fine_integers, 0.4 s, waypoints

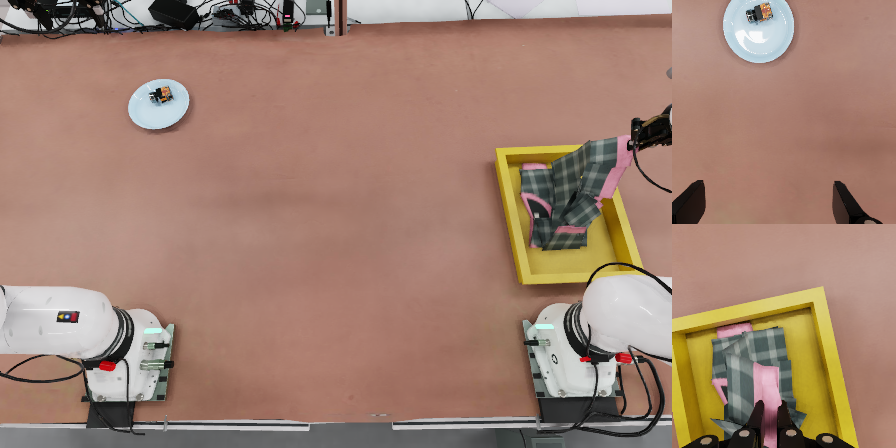R 363 -627 274, 17 2 -99, -17 -98 -5, 12. L 507 482 484, -5 1 -100, 6 -100 -1, 89. Camera -97 5 1028, 36 1 -93, -1 -100 -2
36274,-62731,27391,-30834,2752,-2602,1159,50699,48208,48353,-31319,-896,777,8857

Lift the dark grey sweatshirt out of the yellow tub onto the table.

29238,-62215,43398,-30285,-130,-7934,26,50699,48209,48356,-31318,-896,776,8860
